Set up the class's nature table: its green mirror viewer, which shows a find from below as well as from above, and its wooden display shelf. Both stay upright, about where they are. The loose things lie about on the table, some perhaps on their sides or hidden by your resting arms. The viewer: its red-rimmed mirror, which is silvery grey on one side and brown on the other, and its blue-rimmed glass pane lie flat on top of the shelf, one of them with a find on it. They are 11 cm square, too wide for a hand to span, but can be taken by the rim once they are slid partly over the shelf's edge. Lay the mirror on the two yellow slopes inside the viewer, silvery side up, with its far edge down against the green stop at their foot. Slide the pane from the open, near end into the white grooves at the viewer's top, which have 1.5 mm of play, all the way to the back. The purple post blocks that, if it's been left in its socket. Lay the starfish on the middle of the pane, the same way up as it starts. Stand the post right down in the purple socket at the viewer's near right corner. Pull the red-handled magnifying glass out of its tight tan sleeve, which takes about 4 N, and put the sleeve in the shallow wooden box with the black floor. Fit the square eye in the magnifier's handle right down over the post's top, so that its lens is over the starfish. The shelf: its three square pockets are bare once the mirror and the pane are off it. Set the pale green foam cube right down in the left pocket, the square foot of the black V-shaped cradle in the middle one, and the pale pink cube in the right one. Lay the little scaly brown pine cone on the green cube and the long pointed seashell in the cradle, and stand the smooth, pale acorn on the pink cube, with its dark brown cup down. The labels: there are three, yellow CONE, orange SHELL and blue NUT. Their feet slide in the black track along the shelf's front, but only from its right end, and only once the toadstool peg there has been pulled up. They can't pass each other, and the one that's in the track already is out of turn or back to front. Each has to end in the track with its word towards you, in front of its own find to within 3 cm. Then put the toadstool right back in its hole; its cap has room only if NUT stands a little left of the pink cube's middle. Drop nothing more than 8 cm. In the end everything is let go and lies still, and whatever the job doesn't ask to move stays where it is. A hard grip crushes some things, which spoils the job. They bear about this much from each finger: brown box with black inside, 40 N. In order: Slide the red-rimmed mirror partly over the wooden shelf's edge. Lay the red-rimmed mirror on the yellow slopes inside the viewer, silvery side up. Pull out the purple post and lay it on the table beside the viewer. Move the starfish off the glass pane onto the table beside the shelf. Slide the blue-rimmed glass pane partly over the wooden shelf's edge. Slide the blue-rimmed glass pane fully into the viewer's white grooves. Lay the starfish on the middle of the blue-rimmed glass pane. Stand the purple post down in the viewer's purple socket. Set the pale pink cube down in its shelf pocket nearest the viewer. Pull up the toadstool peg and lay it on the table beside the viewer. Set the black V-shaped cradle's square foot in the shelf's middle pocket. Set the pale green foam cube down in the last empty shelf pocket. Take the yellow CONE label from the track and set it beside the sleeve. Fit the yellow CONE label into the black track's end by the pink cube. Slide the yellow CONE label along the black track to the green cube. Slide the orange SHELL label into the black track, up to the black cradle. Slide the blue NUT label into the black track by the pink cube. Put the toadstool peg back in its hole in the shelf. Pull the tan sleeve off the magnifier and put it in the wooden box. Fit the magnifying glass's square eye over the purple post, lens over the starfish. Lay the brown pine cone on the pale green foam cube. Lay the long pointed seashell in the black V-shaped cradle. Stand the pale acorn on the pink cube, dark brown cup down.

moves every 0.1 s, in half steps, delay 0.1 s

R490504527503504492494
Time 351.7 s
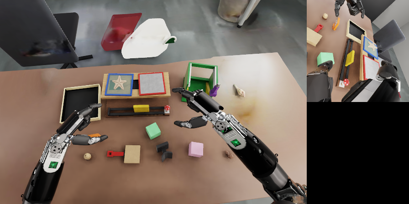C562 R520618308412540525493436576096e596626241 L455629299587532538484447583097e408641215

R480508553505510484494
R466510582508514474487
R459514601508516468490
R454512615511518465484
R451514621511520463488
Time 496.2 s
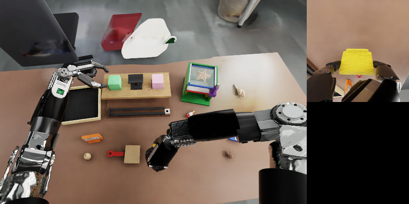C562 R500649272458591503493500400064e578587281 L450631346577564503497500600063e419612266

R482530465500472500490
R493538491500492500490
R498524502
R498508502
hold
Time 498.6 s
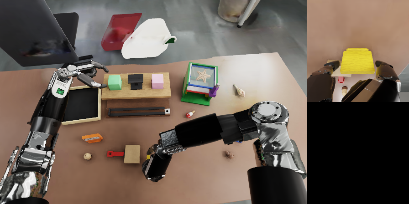C562 R497657266458591495510499401078e571591284 L450631346577564503497500600063e418612266

R518438503
R519442511501524512500 L507496492512506501507
R519454517501548520500 L511490485526514502507e479500488
R519474519498560522500 L516486475540522503512e473502484
R513486519498564526500 L518484469550528504510
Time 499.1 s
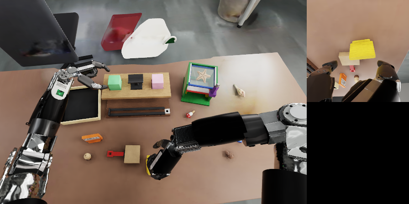C562 R501645269450586506487500401082e582586279 L452629344577563506504486599068e416613264

R513494519496564526500 L525486464556532504513
R513494519496564524500 L527486460558532506509
R513492519498566524500 L527490452558534508509
R513492519498566526500 L526494446557536510507
R513492517496564526500 L524500440555536514506
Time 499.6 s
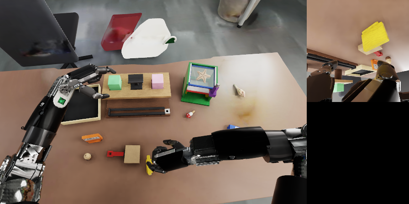C562 R504642275445573539434489426082e594590269 L459625334577561516532440573082e411615259

R513494517494564524500 L527502436555536516500
R519494519490564523500 L527504432555538516500
R525494518486564523500 L527506430555538518500
R533496518481564521500 L525510428553540518500
R539498519474562522500 L525510428551542518500e473488480
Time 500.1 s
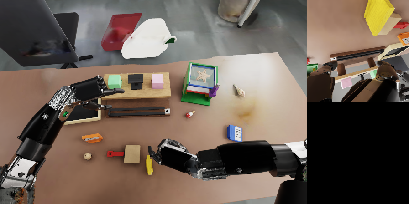C562 R509640281462567563408468478082e599595263 L465626317575563523560422519085e405618253

R545498521470560522500 L525512428547544517500e471476486
R549498521469558520500 L523516425547546521500
R551498522469558520500 L525516426547548521500
R551498522469558520500 L525518426545548521500
R561498520466558522500 L527522426540550523500e483456507
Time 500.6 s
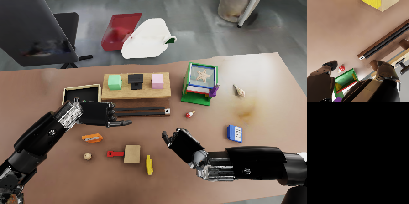C562 R521640287482579558420454539082e604597255 L472629298572566521568438459085e400615249

R569498523466558522500e528504440 L531526426538552523500e487446517
R587500524466556522500e533496426 L533528432538554527500
R599502523464556524500 L537530432534556526500
R614502526464556524500 L543532433530558528500
R622502527464556524500 L543534435530556530500e538456555
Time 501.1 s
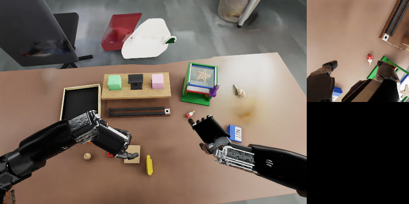C562 R542640292487592536463462585082e611593240 L480637280564576511546474415085e401607254

R631506521466554522500 L540530443526550526500e542450555
R633508517470550522500e509480430 L531528452522544524500
R620512508477538518500e504496438 L527520464517532515500
R606514503481530515500 L520514473511524511500e534468530
R578512499487522511500 L509506487506512506500e523460522
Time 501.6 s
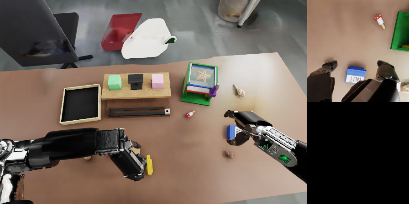C562 R572641296478596516506485599082e614587223 L488644268551586506514498401085e410600265

R556508500493516508500 L502500496502504502500
R526504498496508504500
R510502499
hold
hold
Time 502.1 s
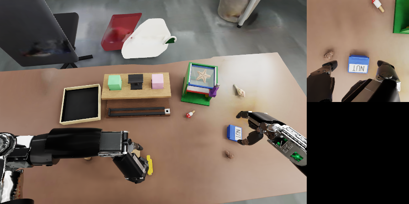C562 R581643296475596514516490598082e614587219 L489644267550586505511500401085e413596267

L510524501500502500500
L520546499
L524558496500504502500e539508521
L524558498e541502521
L518542501
L512528501
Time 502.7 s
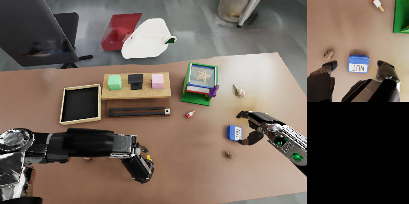C562 R582643296475596513516490598083e614587219 L493656267550587504509500400085e419598270

L506514500500500500484
L504504498500500500484e510486507
L502500498500500498478e508484507
L502500500502502500487
L500500500500500500495
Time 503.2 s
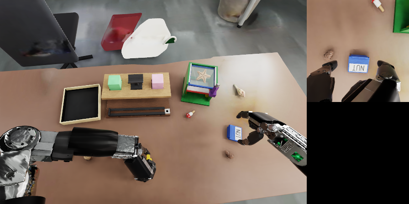C562 R582643296475596513516490598083e614587219 L495658267550586504509500400065e421597272

hold
hold
hold
L500500500500500500460
L500500500500500500460
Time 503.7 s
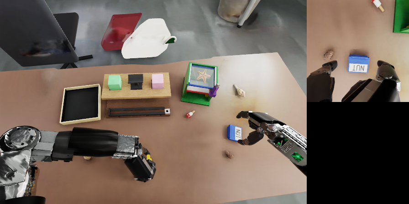C562 R582643296475596513516490598083e614587219 L495658267550586504509500400065e421597272

L500500500500500500460
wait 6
L500474500
L500450500
L524448536508482495490
L547462567513466489490
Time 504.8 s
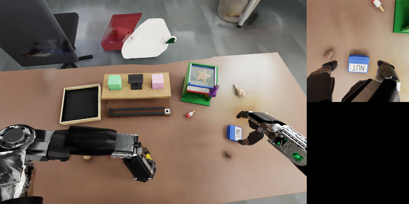C562 R582643296475596513516490598083e614587219 L495652268550586507512501401065e421595272

L562476589515454485490e529506512
L569484597517446483490e539516513
L567486603515440485490
L563488599509438485490
L554492594501436488490
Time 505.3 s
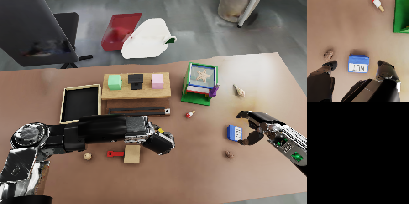C562 R582643296475596513516490598083e614587219 L511647292548577543557510419065e429598274

L546494587493434491490
L535498577486434495490
L529500570482436497490
L523502566480436497490
L522502562478438496490
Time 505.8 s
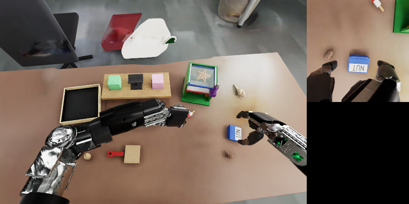C562 R582643296475596513516490598083e614587219 L520646314519580557594502466065e444606275

L518510551482446499490
L517518543484454501490
L510530523490476501490
L508536505498494500490
L502524498
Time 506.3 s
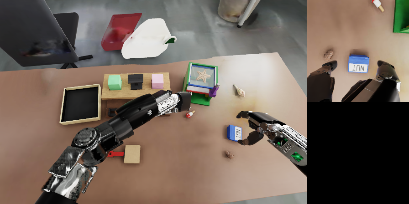C562 R582643296475596513516490598083e614587219 L523651325499587550600500503065e458607273

L502510498
L502502500
L502500498
hold
hold
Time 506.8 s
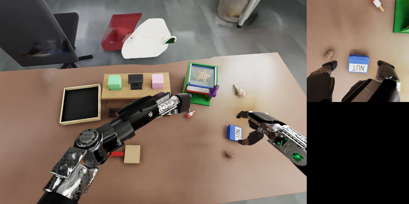C562 R582643296475596513516490598083e614587219 L523653325498587550600500503065e459608273

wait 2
L498502500
L498502498498500502490
L496502498
L496502498496500502490
L496502498
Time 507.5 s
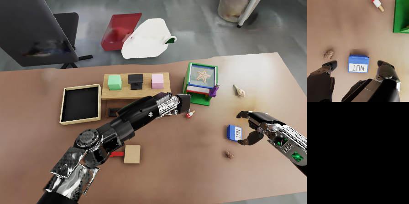C562 R582643296475596513516490598083e614587219 L523653324498587549600501503065e459608273

L496502500496502502490
L498504498
L498504498498500502490
L500506498
L500510498
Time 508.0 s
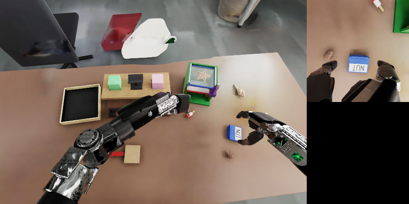C562 R582643296475596513516490598083e614587219 L522654324497588548600502502065e459608273

L502510498
L500510498
L500500500
hold
hold
